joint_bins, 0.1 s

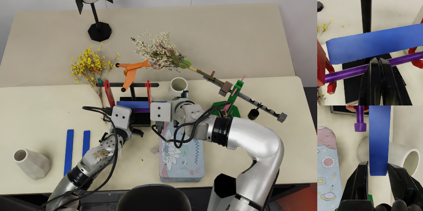R joints -106 -53 89 -12 49 53 16, 366 -64 133, 57 15 -81, 82 -5 57, 22. L joints -37 41 -28 -18 -61 37 34, 374 66 96, 88 -32 -35, -34 -94 1, 0. Camera -9 -3 864, 46 -2 -89, -5 -100 -1

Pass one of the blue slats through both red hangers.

128 128 128 128 128 128 128 0 131 127 124 131 136 121 125 0
